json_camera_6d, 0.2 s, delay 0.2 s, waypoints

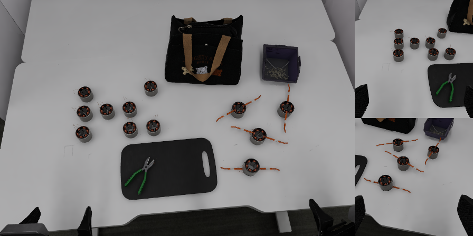R 338 171 635, -19 -49 85, 97 -25 7, 101. L -234 196 610, 1 -54 84, 100 -3 -3, 101. Camera 897, -1 -44 -90
{"right": {"position": [0.338, 0.171, 0.635], "rotation": [-0.181, -0.834, -0.521, 0.966, -0.251, 0.067], "gripper": 0.101}, "left": {"position": [-0.234, 0.196, 0.610], "rotation": [-0.043, -0.838, -0.543, 0.999, -0.032, -0.031], "gripper": 0.101}}

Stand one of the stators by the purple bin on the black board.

{"right": {"position": [0.331, 0.167, 0.646], "rotation": [-0.187, -0.887, -0.422, 0.956, -0.264, 0.130], "gripper": 0.063}, "left": {"position": [-0.234, 0.196, 0.610], "rotation": [-0.043, -0.838, -0.543, 0.999, -0.032, -0.031], "gripper": 0.101}}
